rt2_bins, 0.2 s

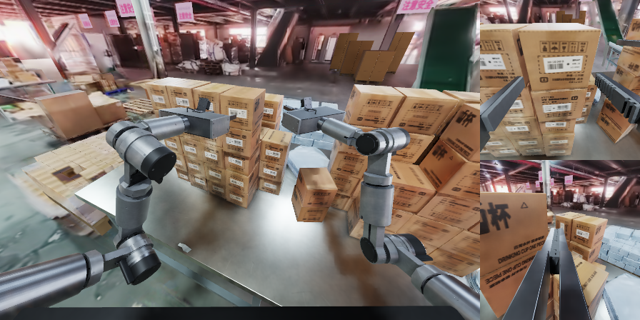R 732 -172 561, 94 35 -5, 35 -94 1, 0. L 653 55 564, 88 -43 -21, -44 -90 1, 76. Base. Head 0 36. Camera 141 -1 754, 81 0 -58, 0 -100 0

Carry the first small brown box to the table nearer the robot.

0 130 129 130 129 128 128 255 129 128 131 128 127 128 44 128 128 128 128 128
